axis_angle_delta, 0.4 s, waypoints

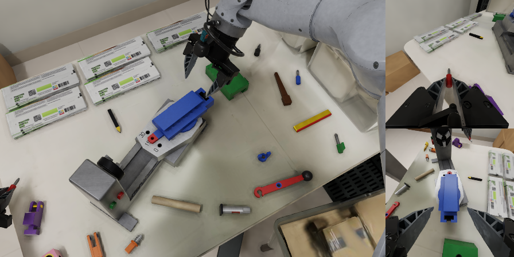R 510 -197 164, -11 51 -85, 97 23 2, 72. L 514 308 49, 56 -49 -67, -69 -72 -5, 12. Camera 117 23 809, 41 -21 -89, -47 -89 0

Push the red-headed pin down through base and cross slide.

right position: 0.0 0.0 0.0; rotation: 0.46 0.35 0.82 0.1; gripper: 7.2
left position: -0.8 -6.1 6.7; rotation: 0.66 -0.18 -0.73 28.3; gripper: 0.0
